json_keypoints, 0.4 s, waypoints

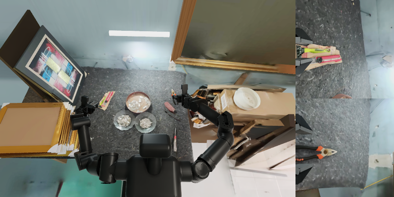R 643 -216 101, 68 22 -69, 21 -97 -11, 59. L 537 477 103, 78 -26 -57, -32 -95 0, 29. Camera -115 41 1300, 52 0 -86, 3 -100 2
{"right": {"points": [560.8, -242.3, 184.1, 634.7, -177.0, 105.1, 651.0, -254.1, 96.5]}, "left": {"points": [443.5, 508.9, 171.5, 529.2, 454.1, 103.3, 544.8, 500.8, 103.2]}}

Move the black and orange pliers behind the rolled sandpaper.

{"right": {"points": [556.5, -243.0, 187.9, 629.8, -177.3, 108.6, 646.3, -254.6, 99.7]}, "left": {"points": [443.6, 508.8, 171.4, 529.1, 453.4, 103.2, 545.1, 501.2, 103.0]}}
